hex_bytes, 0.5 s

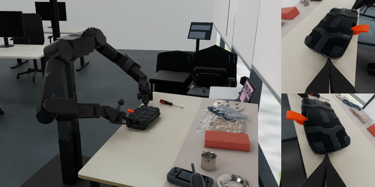R -75 766 1614, 70 59 40, 65 -30 -70, 0. L 37 769 1860, 10 59 -80, -99 11 -4, 0. Camera 813, 0 34 94, 100 0 0

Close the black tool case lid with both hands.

7C18696B47DC7D38D8FFF86B7326937EA8077EBFFF
